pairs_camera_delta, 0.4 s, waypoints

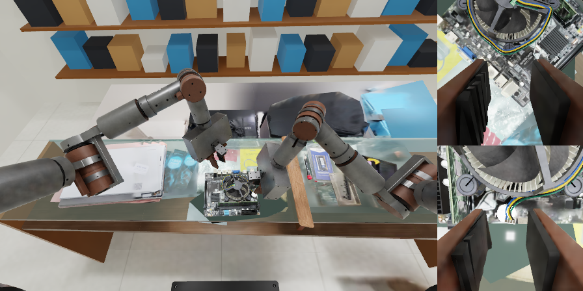R 131 136 686, -23 61 76, -3 -78 62, 24. L -2 53 691, 27 77 58, -70 57 -44, 25. Base. Head 0 51. Camera 683, -3 -62 -78

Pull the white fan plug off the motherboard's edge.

R: position x=+7 y=+10 z=+16 rotation rx=+10.2 ry=+5.5 rz=-0.2 grip=+1 | L: position x=+0 y=+0 z=+0 rotation rx=+0.2 ry=-0.1 rz=+0.0 grip=+1 | base forward=+0 left=+0 turn_left=+0.0 | head pan=+0.0 tilt=-0.1
